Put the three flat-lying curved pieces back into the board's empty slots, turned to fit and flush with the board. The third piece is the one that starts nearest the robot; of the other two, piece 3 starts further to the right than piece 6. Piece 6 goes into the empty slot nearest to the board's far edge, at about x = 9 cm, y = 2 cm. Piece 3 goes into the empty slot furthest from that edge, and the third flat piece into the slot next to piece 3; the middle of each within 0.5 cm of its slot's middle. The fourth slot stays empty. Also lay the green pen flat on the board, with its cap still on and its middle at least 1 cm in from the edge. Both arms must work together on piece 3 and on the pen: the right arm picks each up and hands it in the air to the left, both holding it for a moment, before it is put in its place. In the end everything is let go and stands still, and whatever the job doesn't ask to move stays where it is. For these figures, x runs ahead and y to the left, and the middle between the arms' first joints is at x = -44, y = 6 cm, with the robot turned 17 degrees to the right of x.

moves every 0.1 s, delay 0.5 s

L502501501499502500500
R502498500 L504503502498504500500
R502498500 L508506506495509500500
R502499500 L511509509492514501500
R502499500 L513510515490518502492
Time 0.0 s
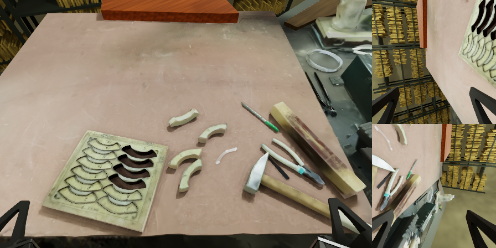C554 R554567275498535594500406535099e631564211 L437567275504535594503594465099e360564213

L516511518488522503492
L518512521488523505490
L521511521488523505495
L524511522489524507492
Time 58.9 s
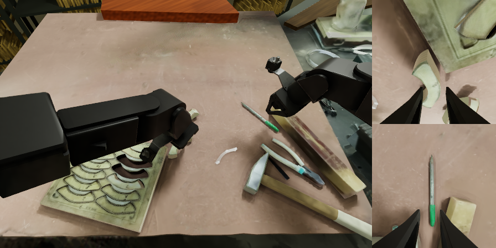C554 R559610340477593530580500560027e593540256 L495621322515597517425500566032e433541270

hold
L498499500
L498499501
L499499501
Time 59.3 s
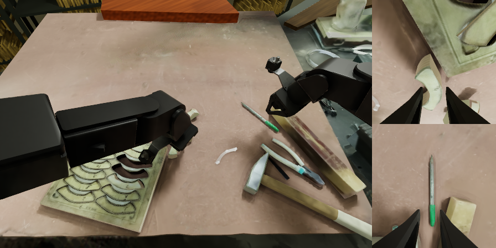C554 R559610340477593530580500560027e593540256 L495621321515598517425500566032e432541270

hold
hold
hold
hold
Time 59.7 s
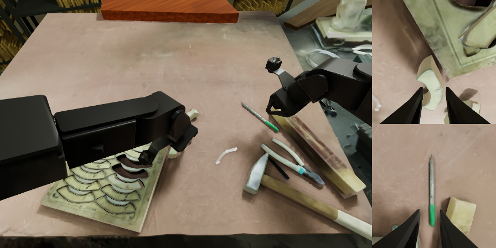C554 R559610340477593530580500560027e593540256 L495621321515598517425500566032e432542270

hold
L500500500500499500468
L500500500500499500468
L501500499500500499481
L500501499500500500484
L499501500500500500484
L500500500500500500484
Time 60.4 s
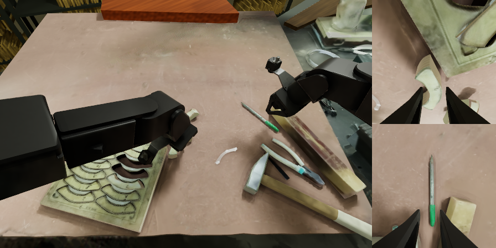C554 R559610340477593530580500560027e593540256 L495621321515597517425500566026e431542270

hold
hold
L500497500
L500494500
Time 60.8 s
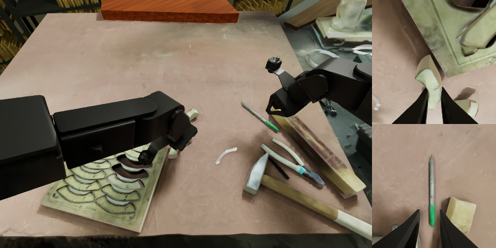C554 R559610340477593530580500560027e593540256 L495621321515597517424500565017e431541270

L500485500
L500476501500499499490
L498470500501493499490
L496464501501488498490
L493471494500482497490
L490479492500475497490
L487488488499471497490
L488490487499469497490
L488492486499468496490
